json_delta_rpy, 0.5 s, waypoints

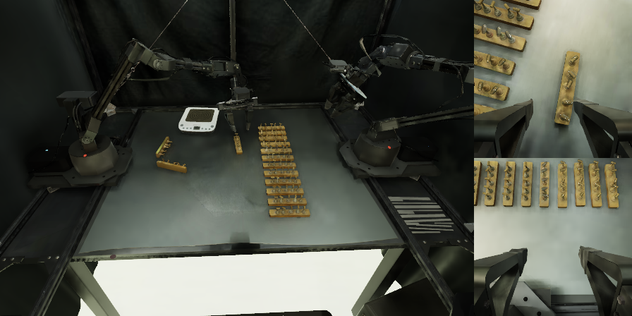R 95 -322 161, 1 57 -82, 100 -1 1, 54. L 162 -21 55, -52 -13 -84, -26 97 1, 44. Camera -696 24 588, 79 -3 -62, -4 -100 -1

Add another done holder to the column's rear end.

{"right": {"position": {"x": 0.1, "y": 0.0, "z": 0.2}, "rotation": {"roll": 0.1, "pitch": 0.0, "yaw": 0.1}}, "left": {"position": {"x": -9.7, "y": 16.2, "z": 4.4}, "rotation": {"roll": -1.2, "pitch": 0.6, "yaw": -10.8}, "grip": 0.83}}
